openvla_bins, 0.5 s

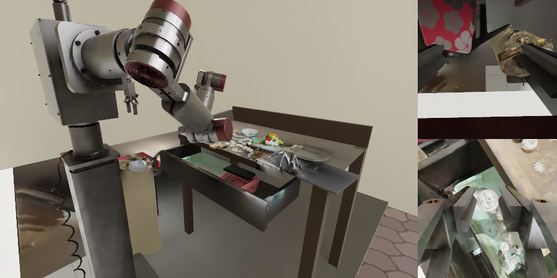R -69 -12 1086, -11 65 75, 98 -7 20, 27. L -492 -161 1353, 2 95 31, 68 21 -71, 82. Camera 517, -1 -95 -31

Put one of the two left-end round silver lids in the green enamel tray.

124 132 128 128 128 128 74 128 128 128 128 128 128 253
